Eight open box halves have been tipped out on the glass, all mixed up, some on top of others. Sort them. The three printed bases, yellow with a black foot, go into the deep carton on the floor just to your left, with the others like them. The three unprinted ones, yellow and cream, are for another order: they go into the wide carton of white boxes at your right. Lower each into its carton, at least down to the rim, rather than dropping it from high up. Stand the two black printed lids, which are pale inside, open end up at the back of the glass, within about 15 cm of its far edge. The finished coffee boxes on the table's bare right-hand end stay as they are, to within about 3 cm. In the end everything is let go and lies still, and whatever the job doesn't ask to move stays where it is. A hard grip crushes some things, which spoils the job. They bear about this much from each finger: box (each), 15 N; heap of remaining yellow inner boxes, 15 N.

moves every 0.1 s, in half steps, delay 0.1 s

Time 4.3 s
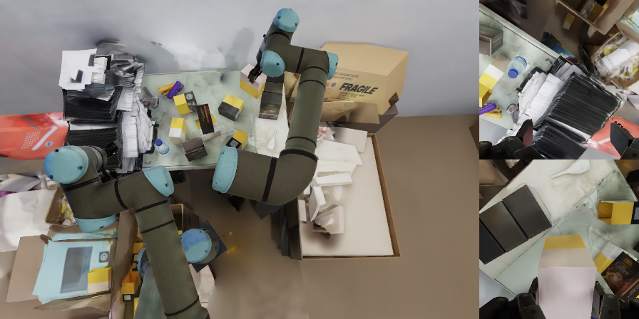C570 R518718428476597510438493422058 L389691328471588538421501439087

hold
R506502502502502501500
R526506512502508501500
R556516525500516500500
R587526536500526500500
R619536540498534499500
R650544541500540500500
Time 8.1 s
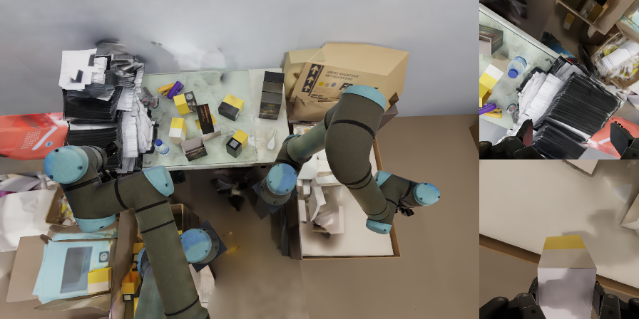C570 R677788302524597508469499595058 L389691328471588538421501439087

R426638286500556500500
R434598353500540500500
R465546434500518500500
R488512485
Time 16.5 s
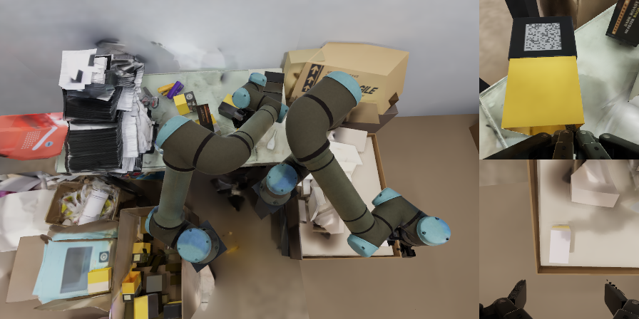C570 R654754267526597500500500600088 L499788391474586457419505559001

L411396461499494490498
L374352434500494486498
L351334407498492484498
L346336382498490482498
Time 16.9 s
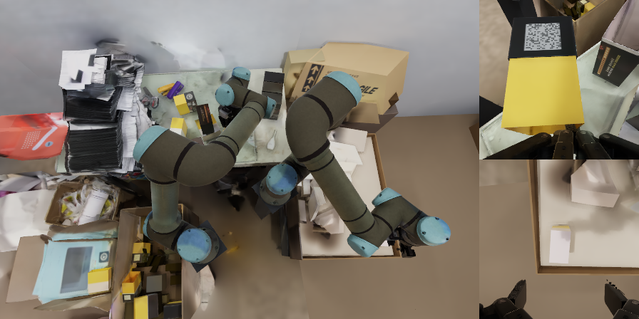C570 R654754267526597500500500600088 L483770383481587455418510556001

L356352367500490481498
L377378366502492482498
L406410385502494487498
L442446424501496491498
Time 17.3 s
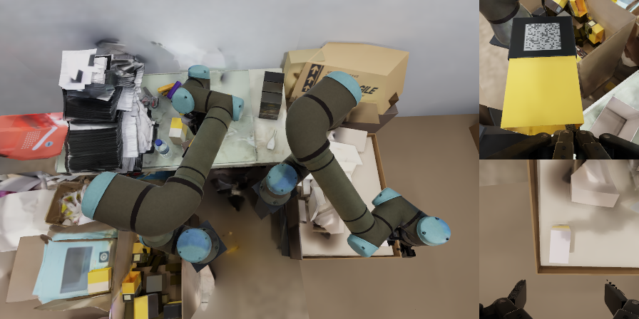C570 R654754267526597500500500600088 L458744360493588454416520551001

L475476465
L494494491
hold
hold
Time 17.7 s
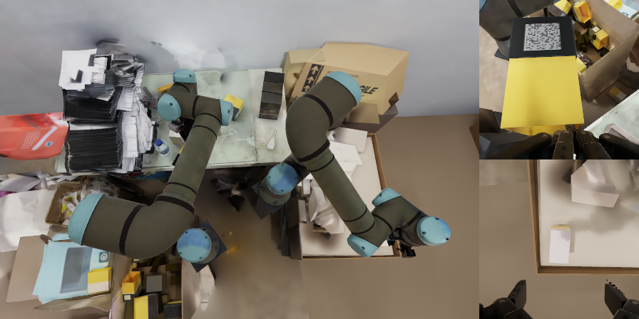C570 R654754267526597500500500600088 L452740352496589454416522550001

hold
L489504495
L462522485502496494498
L423546464503492488498
L391570440508488481498
L374586412510488478498
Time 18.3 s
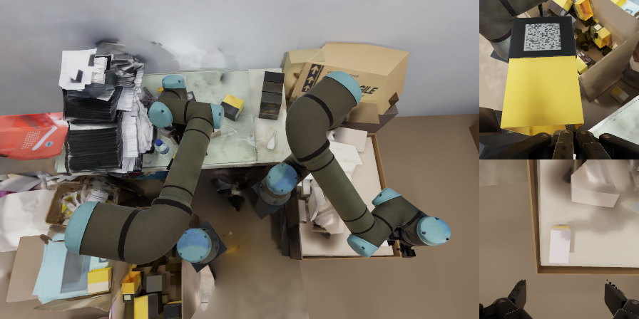C570 R654754267526597500500500600088 L441747347504590456416527547001

L370596388513486477498
L381600369515486477498
L399596359519486479498
L422590360519486482498
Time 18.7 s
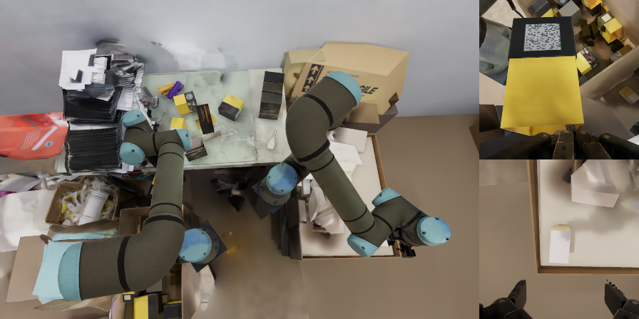C570 R654754267526597500500500600088 L421763327518591463416534543001

L445576373517488485498
L467558397514492490498
L484536434509496494498
L494516472
